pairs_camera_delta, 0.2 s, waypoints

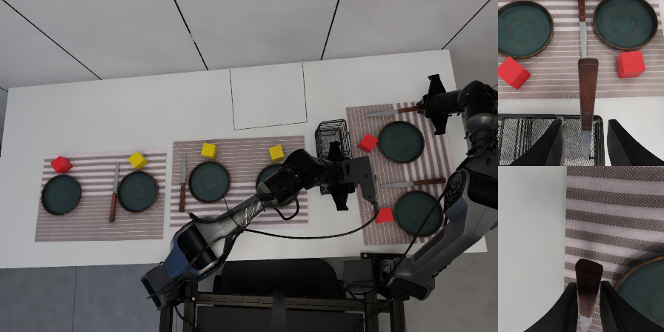R 519 -175 901, -1 -10 100, 17 98 10, 15. L 260 31 762, 66 11 74, 5 98 -19, 33. Camera 979, -9 -19 -98

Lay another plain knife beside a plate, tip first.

R: position x=+0 y=+0 z=+0 grip=-6 | L: position x=+4 y=-2 z=-16 rotation rx=+0.6 ry=+2.0 rz=-0.2 grip=+1
